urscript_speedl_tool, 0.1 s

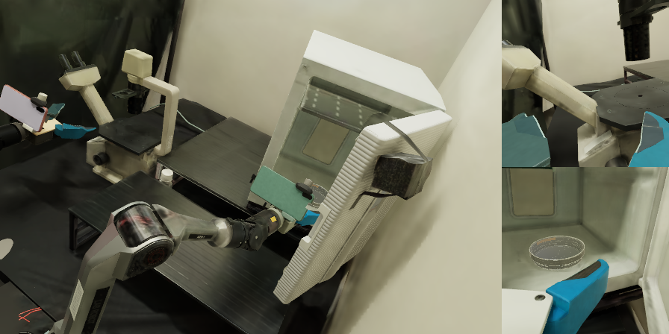R 318 541 760, 66 7 75, 75 1 -66, 130. L -396 593 1003, 49 -4 87, 87 14 -48, 143. Camera 822, 15 52 84, 96 -28 0

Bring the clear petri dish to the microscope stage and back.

speedl(in_tool([0.000, 0.000, 0.000, 0.00, 0.00, 0.00]), a=5) # right
rq_move(24) # right
speedl(in_tool([0.000, 0.000, 0.000, 0.00, 0.00, 0.00]), a=5) # left
rq_move(0) # left
